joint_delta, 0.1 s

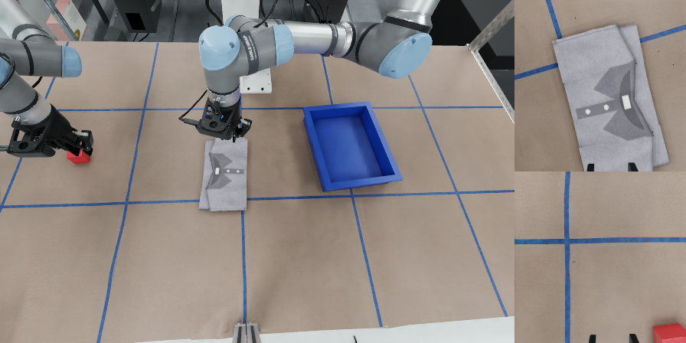R joints 59 -83 111 -90 126 42, 483 -479 164, 0 0 -100, -1 -100 0, 34. L joints -32 -153 -84 -75 -111 -50, 457 -45 186, 0 0 -100, -30 -96 0, 34. Camera 855 -11 803, -41 7 -91, 6 100 5

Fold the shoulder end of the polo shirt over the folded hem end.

done
